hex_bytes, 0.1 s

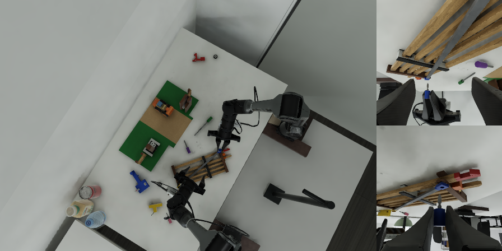R 146 1374 128, -15 70 -70, 98 1 -20, 13. L 34 1371 14, 37 71 60, -84 -1 54, 69. Camera 1440, 0 99 17, 100 0 0

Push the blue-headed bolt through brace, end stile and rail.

7FA8008028028097FBFFF800800800800800800357
